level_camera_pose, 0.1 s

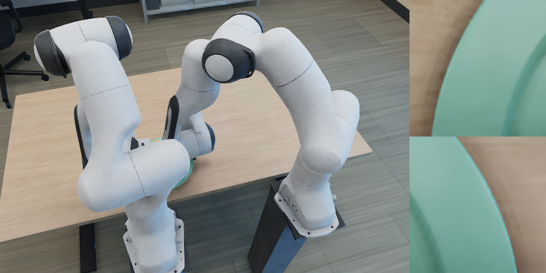R -60 1036 725, -6 100 -2, 97 6 25, 36. L -263 1038 667, 7 100 2, 96 -8 27, 37. Camera 1072, 0 78 63, 100 -1 0
R485759431494600498597506525036 L434759417507600502596492527037

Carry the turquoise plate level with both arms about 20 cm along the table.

R482762431493600498596507526033 L435762418507600502596493525033
